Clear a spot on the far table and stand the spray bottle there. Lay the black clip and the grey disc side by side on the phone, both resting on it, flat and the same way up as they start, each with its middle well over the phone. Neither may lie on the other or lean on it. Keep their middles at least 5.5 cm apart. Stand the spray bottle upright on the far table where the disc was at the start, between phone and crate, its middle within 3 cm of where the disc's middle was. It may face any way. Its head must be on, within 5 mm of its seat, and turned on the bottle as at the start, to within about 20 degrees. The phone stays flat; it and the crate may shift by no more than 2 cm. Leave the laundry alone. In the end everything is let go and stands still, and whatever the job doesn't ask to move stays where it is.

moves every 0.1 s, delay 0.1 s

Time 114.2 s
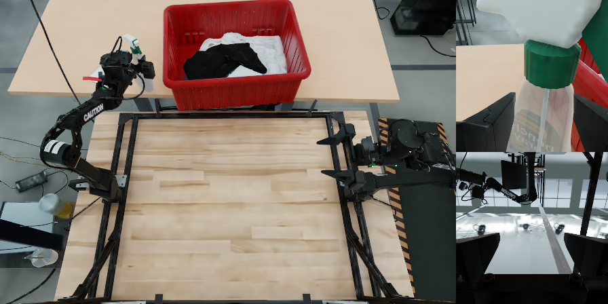C565 R560662327400506499501502400080 L413693448515523596599500484043

L483516517501495500490
L493506507
L499502502
L500500500
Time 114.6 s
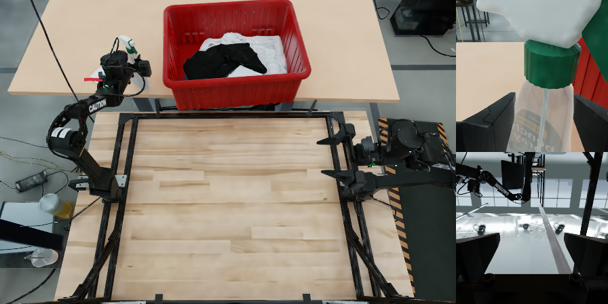C565 R560662327400506499501502400080 L406699454509522597600500490043

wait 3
L500501500
L500503500
L500505499
L500506500
L500506500
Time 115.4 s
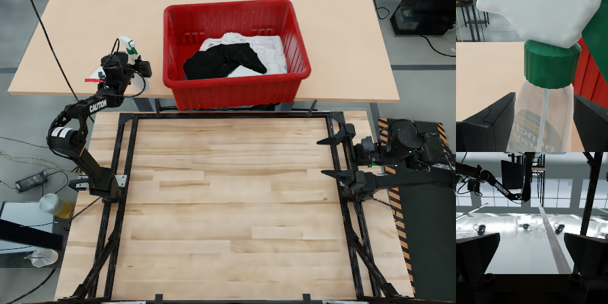C565 R560662327400506499501502400080 L407700454510522597600500490043

L499506500
L500504500
L500505501
L500505500
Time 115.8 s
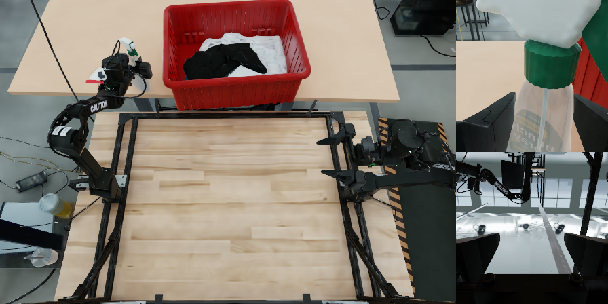C565 R560662327400506499501502400080 L407701454510522597600500490043

L500505500
L500505500
L500505500
L499506500
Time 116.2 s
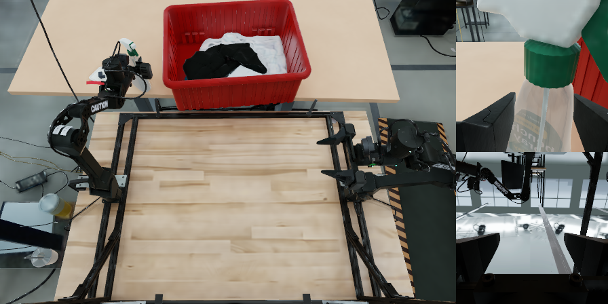C565 R560662327400506499501502400080 L407702454510521597600500490043

L499507500
L500500500500500500490
L500500500
L500503500
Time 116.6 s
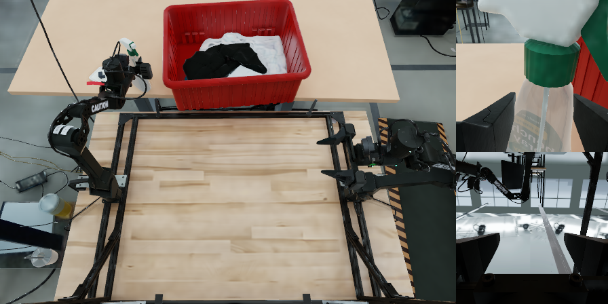C565 R560662327400506499501502400080 L407702454510520598600500490043

L500503500
L500503500
L500502500500500500538
L500502500500500500538
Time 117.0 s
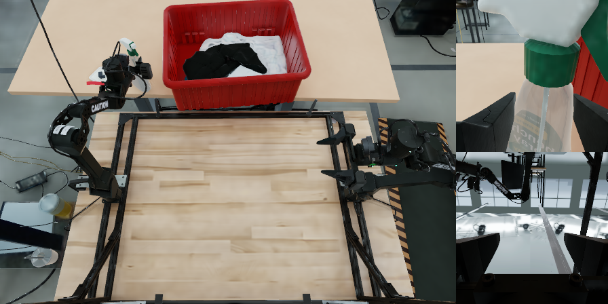C565 R560662327400506499501502400080 L407702454510520598600500490044

L500502500499500500533
L500500500500500500514
hold
hold
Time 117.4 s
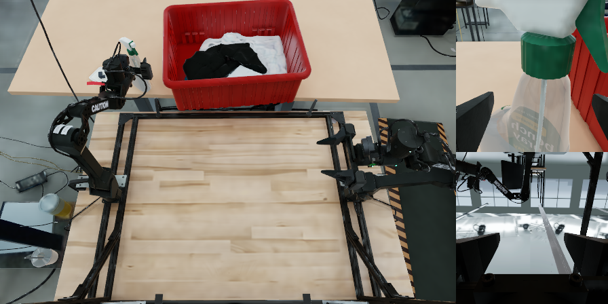C565 R560662327400506499501502400080 L407702454510521597600500490078

hold
hold
L499500495
L499500490
L499500487
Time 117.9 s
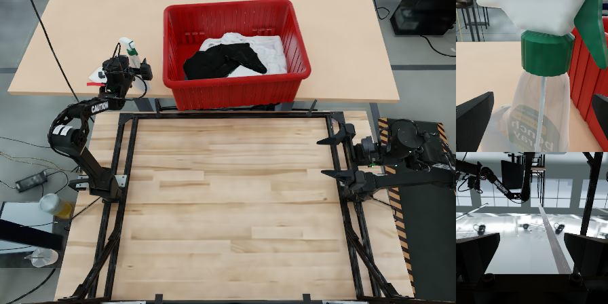C565 R560662327400506499501502400080 L406703453510521597600500490078

L498499486
L497492480
L496484474
L496479470
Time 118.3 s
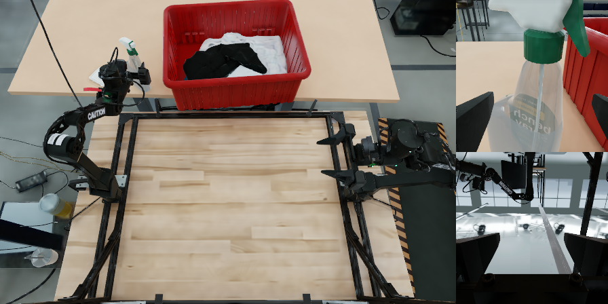C565 R560662327400506499501502400080 L406700446510520597599501490078

L497480469
L497484476
L497489483
L499495491
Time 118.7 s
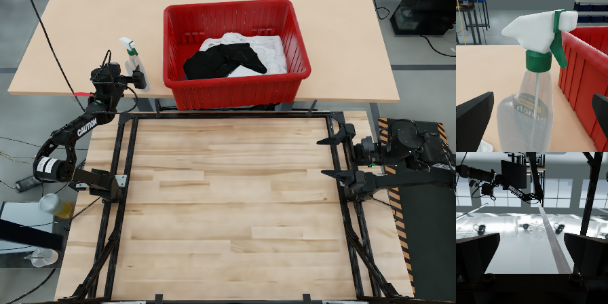C565 R560662327400506499501502400080 L405693435510520597599501490078

L500499497
hold
hold
hold
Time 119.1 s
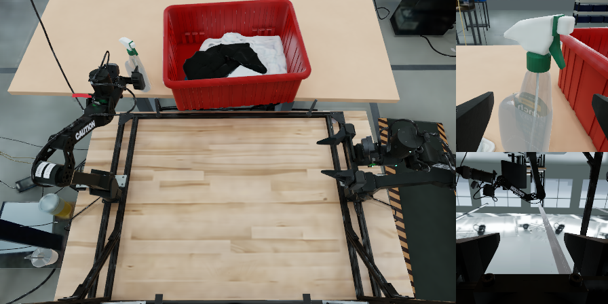C565 R560662327400506499501502400080 L405692433510520598599501490078

hold
hold
hold
hold
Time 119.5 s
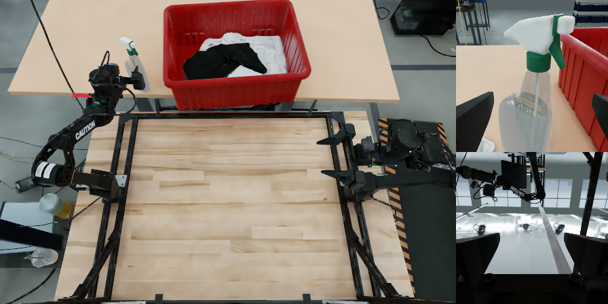C565 R560662327400506499501502400080 L405692433510520597599501490078

hold
hold
hold
hold
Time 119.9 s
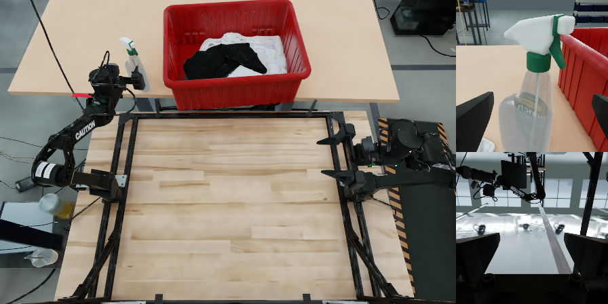C565 R560662327400506499501502400080 L405692433510520598599501490078

hold
hold
hold
hold
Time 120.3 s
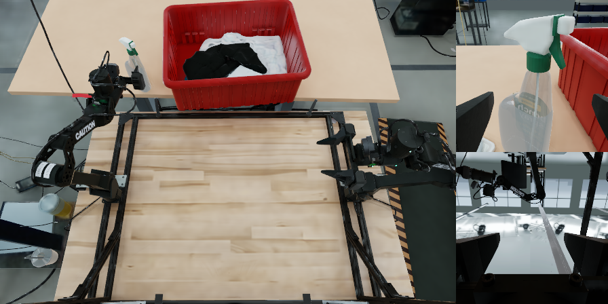C565 R560662327400506499501502400080 L405692433510520598599501490078

done
